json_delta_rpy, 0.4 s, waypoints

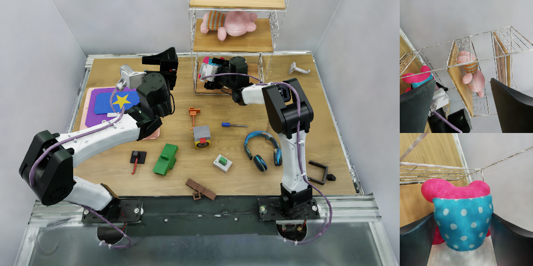R 563 -66 107, 72 64 -25, 56 -32 77, 72. L 401 87 319, 99 14 2, 1 -24 97, 82. Camera -167 -19 861, 49 2 -87, -1 -100 -2

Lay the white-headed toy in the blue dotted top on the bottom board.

{"right": {"position": {"x": 5.0, "y": -4.1, "z": -4.4}, "rotation": {"roll": -0.9, "pitch": 0.9, "yaw": 0.9}, "grip": 0.40}, "left": {"position": {"x": 0.0, "y": 0.0, "z": 0.1}, "rotation": {"roll": 0.4, "pitch": 0.2, "yaw": -0.3}}}
